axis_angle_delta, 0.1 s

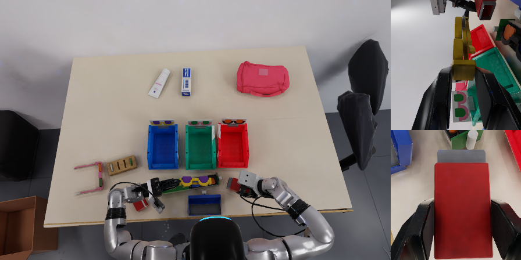R 237 -131 52, 16 59 -79, 95 -30 -3, 45. L 236 101 125, 25 -96 -7, -1 7 -100, 21. Camera 33 38 1035, 41 0 -91, 0 -100 0

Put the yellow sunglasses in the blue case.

right position: 0.1 -0.6 -2.6; rotation: 0.14 -0.21 -0.97 5.5; gripper: 0.0
left gripper: 0.0
